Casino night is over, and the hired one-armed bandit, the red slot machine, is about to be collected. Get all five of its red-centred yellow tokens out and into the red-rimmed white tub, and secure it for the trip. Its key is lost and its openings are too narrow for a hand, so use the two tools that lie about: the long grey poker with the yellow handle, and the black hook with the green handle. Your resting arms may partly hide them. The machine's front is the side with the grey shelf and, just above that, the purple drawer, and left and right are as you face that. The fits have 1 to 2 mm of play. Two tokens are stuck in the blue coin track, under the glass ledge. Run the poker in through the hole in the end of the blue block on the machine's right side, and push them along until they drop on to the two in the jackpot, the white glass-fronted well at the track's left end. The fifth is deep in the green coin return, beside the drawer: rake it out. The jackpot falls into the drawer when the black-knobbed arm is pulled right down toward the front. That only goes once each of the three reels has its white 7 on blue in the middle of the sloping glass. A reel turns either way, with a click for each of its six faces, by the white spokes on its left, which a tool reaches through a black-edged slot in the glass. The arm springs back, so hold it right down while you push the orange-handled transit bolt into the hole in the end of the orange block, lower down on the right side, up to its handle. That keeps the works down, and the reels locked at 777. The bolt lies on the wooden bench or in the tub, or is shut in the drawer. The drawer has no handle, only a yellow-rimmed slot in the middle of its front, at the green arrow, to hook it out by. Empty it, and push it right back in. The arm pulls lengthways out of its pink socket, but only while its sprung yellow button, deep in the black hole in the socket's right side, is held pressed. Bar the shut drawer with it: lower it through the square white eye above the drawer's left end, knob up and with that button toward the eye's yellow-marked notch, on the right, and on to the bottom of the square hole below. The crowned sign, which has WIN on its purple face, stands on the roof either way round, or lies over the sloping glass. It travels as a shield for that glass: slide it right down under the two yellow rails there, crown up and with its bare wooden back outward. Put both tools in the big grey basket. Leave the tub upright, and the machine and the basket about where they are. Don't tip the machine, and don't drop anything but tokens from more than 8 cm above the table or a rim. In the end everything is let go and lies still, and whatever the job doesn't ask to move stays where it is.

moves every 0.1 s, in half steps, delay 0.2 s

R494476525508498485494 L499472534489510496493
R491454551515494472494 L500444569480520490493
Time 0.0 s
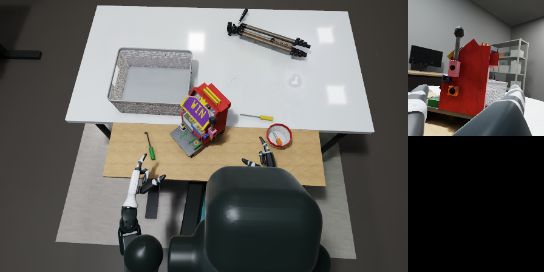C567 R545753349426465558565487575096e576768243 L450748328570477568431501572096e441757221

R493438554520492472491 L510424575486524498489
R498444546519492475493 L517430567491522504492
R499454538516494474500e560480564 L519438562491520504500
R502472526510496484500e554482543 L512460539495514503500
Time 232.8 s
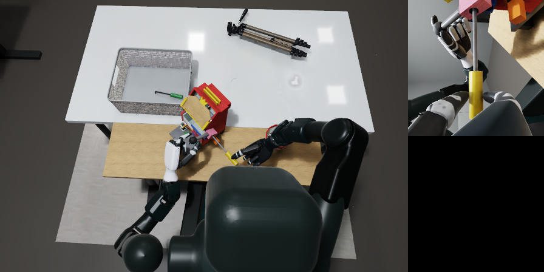C567 R525744331404516479514599508017e594668323 L488729348572465560431454556030e430759256

R497500504 L502500499500500500478
R497500504 L502500499500500500478
R497500504
R497500504
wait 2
L498496496
L495492494
L491490491
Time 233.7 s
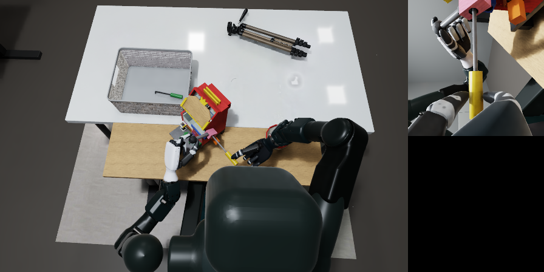C567 R524744331404516479514599508017e594668324 L488729348572465560431454556026e430759256

L488486490
L491488491
L495492494
L496494495
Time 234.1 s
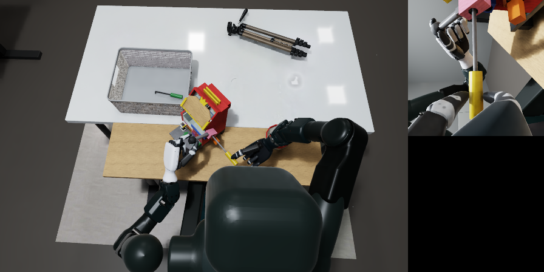C567 R524745331404516479515599508017e594668324 L487728347572466560431453556026e430759255

L496494495
L496494495
L497494495
L498496496
L499496498
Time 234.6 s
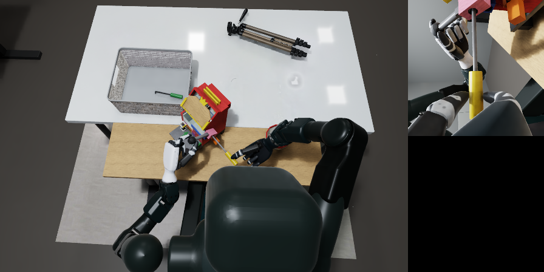C567 R524745331404516479515599508017e594668324 L487728346572466560432453556026e429758255

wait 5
R502498499 L495492494
R503498496 L488486488
R513500485 L478478482
R520500472 L471474481
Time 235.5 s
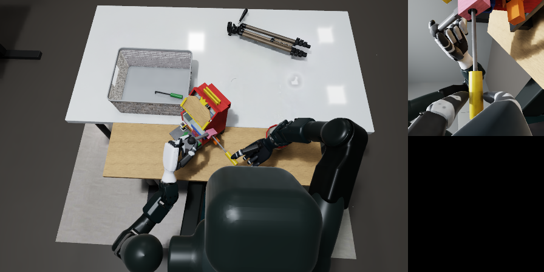C567 R524745331404516479515599508017e594668323 L487728345573466559432454557026e428758254

R528496462 L468474480
R534496455 L466478481
R534496455 L459492480490488512490
R532494456 L450504480480478519490
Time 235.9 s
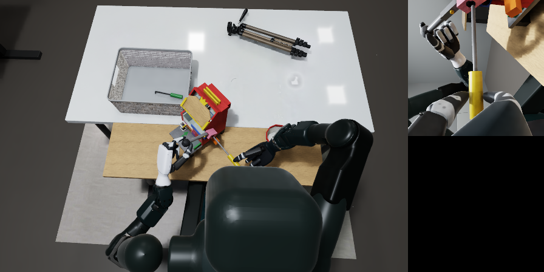C567 R527745328403517480515598508017e597667322 L482721341572463558431454556025e423756250

R521494470 L456510492480480528490
R510494484e520504490 L469512509484486535490e488492479
R502494490e513506494 L476510529486490540490e493496508
R501494488 L475506541489490537490
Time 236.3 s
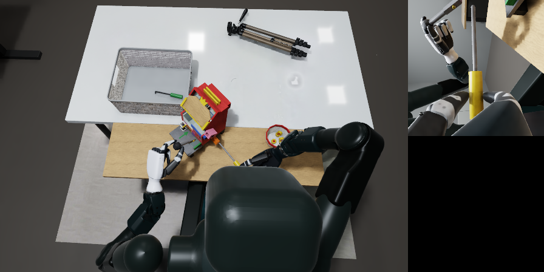C567 R532745322403517480515599507017e602666319 L475720338570477568431452554025e418753244

R505500487 L482506553489494537490
R500498487 L488502562488498539490
R500498487 L489498572486498536490
R500498487 L488494581485498529490
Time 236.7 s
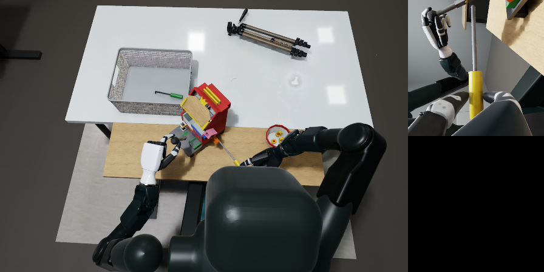C567 R532745323403517481515598509017e604667319 L471724345570508571447439559025e416751250

R500498487 L490492563493498517490
R500496487 L493490563490498512490
R500496487 L495502572479500512490e526492590
R500498491 L496494573481498511490e529490591
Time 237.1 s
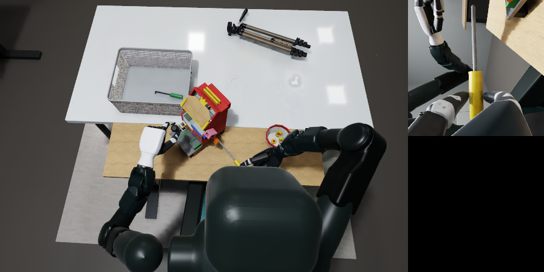C567 R532745323403517481515598509017e604667319 L471724357568528568460437566025e418751265

R500498491 L497486566484498503490
R500498491 L499490554480500496490
R498496492 L495494549482498495490e531490558
R498496492 L498492541487498495490e536496547
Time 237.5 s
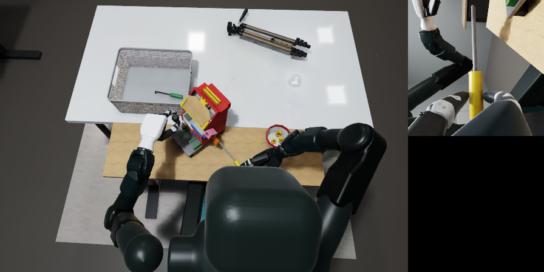C567 R532745323403517480515598509017e604667319 L471725368567542561465445576025e422749279

R500498491 L501496529491498495490
R498496492 L502502521494498496490
R498496492 L502510517493498499490
R500496491 L503514514493498499490e546514513
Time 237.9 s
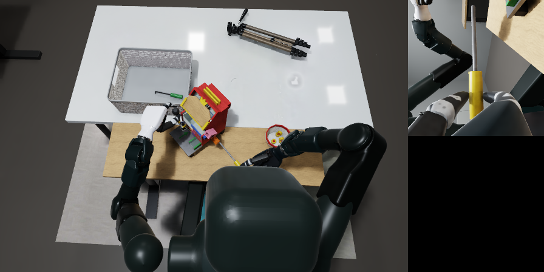C567 R532745322403517480515598509017e604667319 L471724374568546557465452580025e426748287

R498496492 L503514514493498499490e557520512
R498496492 L507512514493498495490
R498496492 L505510515
R498496492 L501508511e526506507
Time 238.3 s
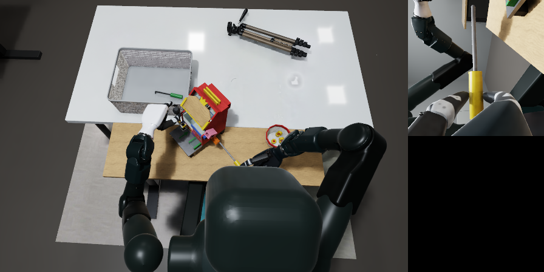C567 R532745322403517480515598509017e604667319 L471726376568549555465455582025e432749289

R498496492 L498506505e524506504
R499498494 L502504504
R500498496 L498504505
L498504505
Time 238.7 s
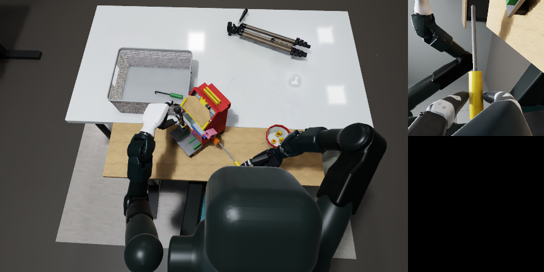C567 R532745322403516480515599508017e604667319 L472727377568548555465456582025e436750290

L497504504
L497504504
L497506504
L497506504
L497506504
L497506504
L497504504
L499504503
hold
